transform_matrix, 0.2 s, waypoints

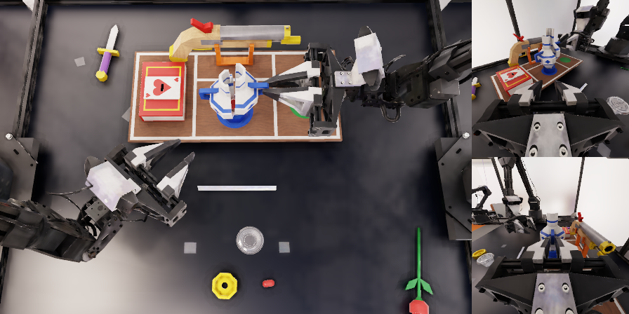R 149 -54 127, 0 100 4, 100 0 -1, 8. L 53 94 82, 72 -66 -21, -67 -74 0, 30. Camera -131 -2 693, 27 1 -96, 0 -100 -1
right matrix: 0.011 1.000 0.003 0.149 -0.035 -0.002 0.999 -0.054 0.999 -0.011 0.035 0.127; gripper: 0.008
left matrix: 0.157 -0.674 0.722 0.053 -0.139 -0.739 -0.660 0.094 0.978 0.004 -0.210 0.082; gripper: 0.030

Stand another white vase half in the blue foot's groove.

right matrix: 0.013 1.000 0.002 0.149 -0.035 -0.002 0.999 -0.056 0.999 -0.013 0.035 0.124; gripper: 0.000
left matrix: 0.158 -0.674 0.722 0.053 -0.138 -0.739 -0.659 0.094 0.978 0.005 -0.210 0.082
